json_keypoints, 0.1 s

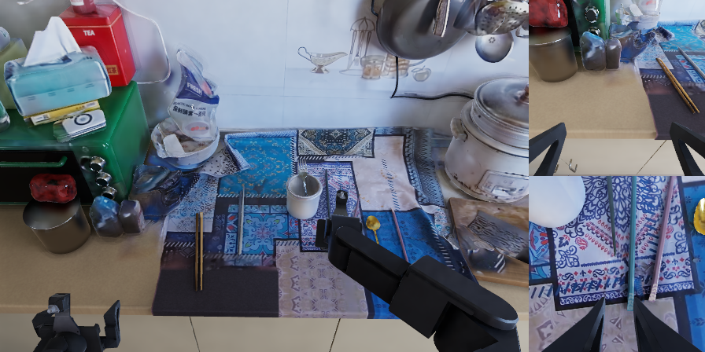R 593 -192 44, 46 -4 -89, -13 -99 -2, 27. L 369 322 126, 94 -1 -35, 0 -100 2, 99. Camera -2 -21 872, 70 1 -71, 1 -100 1
{"right": {"points": [537.9, -186.8, 150.6, 596.5, -168.8, 44.8, 590.4, -215.4, 43.9]}, "left": {"points": [256.5, 322.8, 168.2, 368.8, 262.4, 126.9, 368.6, 381.8, 124.5]}}

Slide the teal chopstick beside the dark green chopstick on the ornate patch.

{"right": {"points": [536.9, -195.6, 145.3, 596.3, -178.8, 39.6, 589.3, -226.6, 39.1]}, "left": {"points": [256.6, 322.7, 168.3, 368.9, 262.5, 126.9, 368.6, 381.7, 124.4]}}
